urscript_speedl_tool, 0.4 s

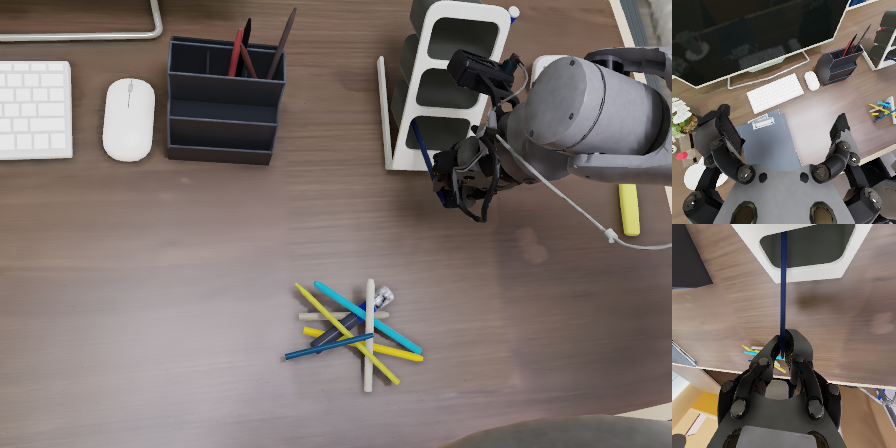R 281 683 277, -20 98 10, 98 20 -6, 6. L -287 434 168, 19 57 80, 97 3 -26, 121. Camera 802, 21 93 30, 98 -22 0

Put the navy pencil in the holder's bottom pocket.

speedl(in_tool([0.028, 0.000, 0.033, 0.00, -0.01, 0.00]), a=5) # right
rq_move(255) # right
speedl(in_tool([0.000, 0.000, 0.000, 0.00, 0.00, 0.00]), a=5) # left
rq_move(0) # left
